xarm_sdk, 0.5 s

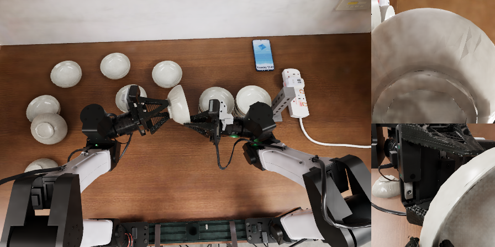R 293 15 211, 15 99 -1, 99 -15 -2, 11. L 330 79 214, 32 -95 -1, 3 0 100, 76. Camera 66 24 793, 36 0 -93, -4 -100 -1
right.set_servo_cartesian([293.5, 15.2, 210.8, -104.1, -88.6, 5.3])
right.set_gripper_position(95)
left.set_servo_cartesian([330.4, 78.7, 214.1, 90.6, 1.7, 18.6])
left.set_gripper_position(685)

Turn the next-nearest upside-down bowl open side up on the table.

right.set_servo_cartesian([291.6, 22.3, 195.3, -211.1, -82.4, 108.5])
right.set_gripper_position(0)
left.set_servo_cartesian([320.0, 156.8, 203.2, 94.2, -2.0, 32.8])
left.set_gripper_position(687)
